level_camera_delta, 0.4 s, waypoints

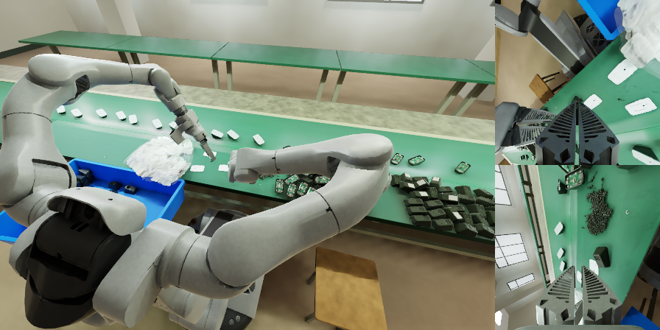R -50 632 659, -12 60 79, -12 78 -61, 16. L -161 628 666, 44 89 -16, -49 38 78, 2. Camera 751, 0 71 70, 100 -1 0

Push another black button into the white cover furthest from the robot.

R553531528492532520501 L533558525521502526498
